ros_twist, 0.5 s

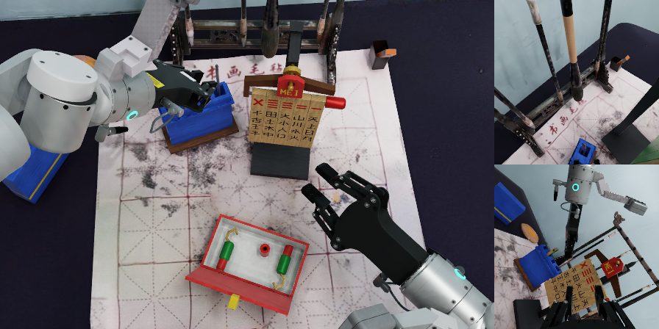R 402 -47 216, 77 64 0, 35 -41 84, 27. L 581 85 165, 50 -50 -70, -69 -73 3, 17. Camera 164 52 808, 41 -3 -91, -6 -100 0

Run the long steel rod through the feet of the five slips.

right_twist: {linear: {x: -0.046, y: -0.019, z: -0.035}, angular: {x: 0.39, y: 0.23, z: 0.26}}
right_gripper: {position: 0.027}
left_twist: {linear: {x: -0.001, y: -0.001, z: 0.000}, angular: {x: 0.00, y: 0.00, z: 0.00}}
left_gripper: {position: 0.018}
